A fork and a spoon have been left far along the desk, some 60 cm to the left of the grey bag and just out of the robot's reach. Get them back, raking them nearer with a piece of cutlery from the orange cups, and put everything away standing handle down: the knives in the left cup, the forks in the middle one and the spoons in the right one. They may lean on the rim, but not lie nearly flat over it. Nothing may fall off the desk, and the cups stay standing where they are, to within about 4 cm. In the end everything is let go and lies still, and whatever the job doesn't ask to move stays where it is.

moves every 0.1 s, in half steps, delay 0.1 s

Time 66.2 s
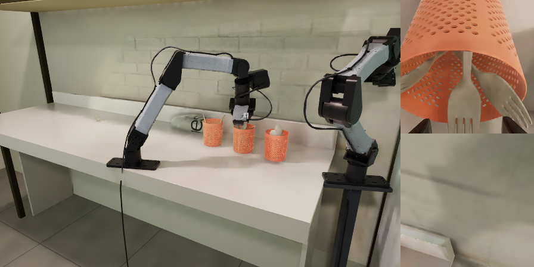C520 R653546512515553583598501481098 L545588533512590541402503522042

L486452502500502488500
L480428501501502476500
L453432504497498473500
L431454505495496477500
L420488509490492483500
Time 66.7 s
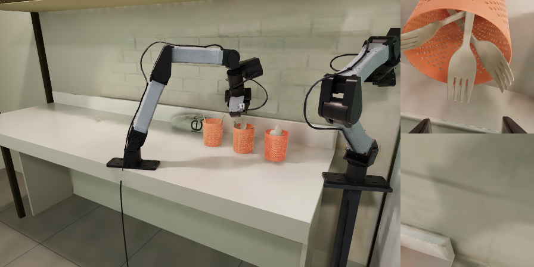C520 R653546512515553583598501481098 L541577533522588543403515521042

L420508509488492484500
L426516510486492482506
L428514509487492478506
L430508509487490476505
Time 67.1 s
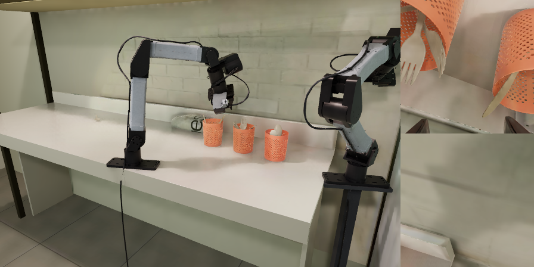C520 R653546512515553583598501481098 L525576535527587540404523515046

L430506509487490474500
L430508507489490474500
L428512507489488476500
L431512505489488476500
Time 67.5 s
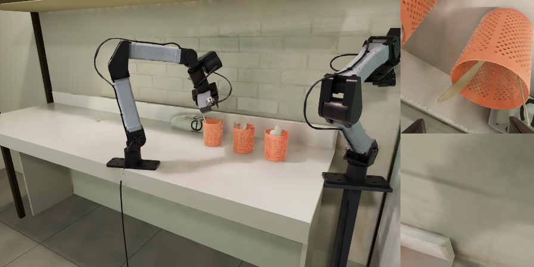C520 R653546512515553583598501481098 L511575537536585540407536508049

L430512507489486476500
L430514507489486476506
L435514505489486478506
L458516500490492485500
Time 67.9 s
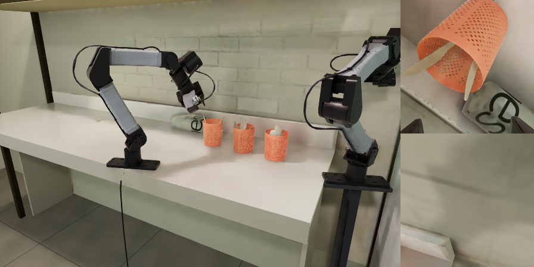C520 R653546512515553583598501481098 L496574540543580542413549496054

L468516500492494487500
L474520499491494489500
L470520500491492491500
L476516499493494491500
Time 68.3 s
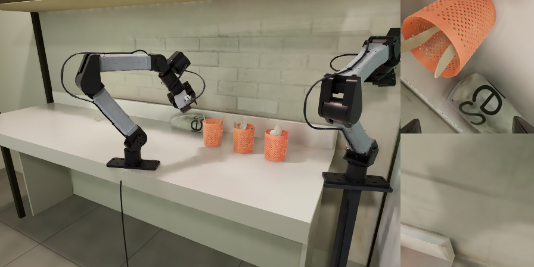C520 R653546512515553583598501481098 L489574541546577544417555490054

L482516498493496493500
L486520498493498495500
L486520498493498495500
L488520498492498497500
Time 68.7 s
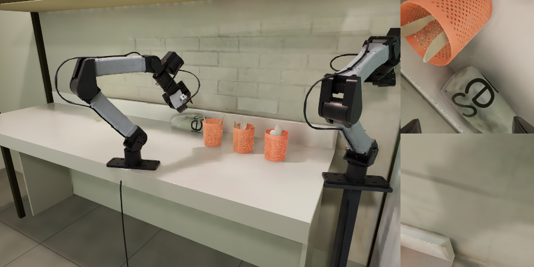C520 R653546512515553583598501481098 L486574541548575545420558487054

L488520496492498497500
L490520497494500497500
L493522495494500499500
L499520496494502499500
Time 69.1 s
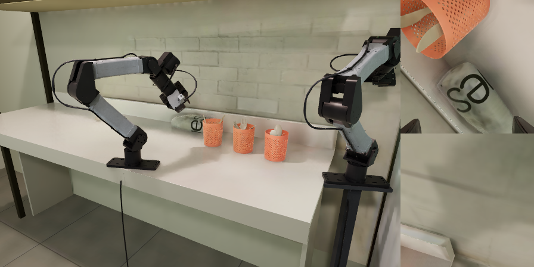C520 R653546512515553583598501481098 L483574542548574547422561485054

L503520496494504501500
L504520497494504501500
L504520497494504503500
L504520497494504503500
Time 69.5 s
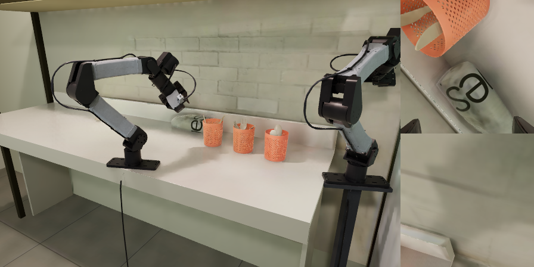C520 R653546512515553583598501481098 L483574541549574546422561484054

L504520497494504503500
L504520497494504503500
L503520496494504503500
L503520496494504501500
L503520496496504503500
L504520497496504503500
L504520497496504503500
L504518501494502501500
L505516511492494499500
L508510529489484494500
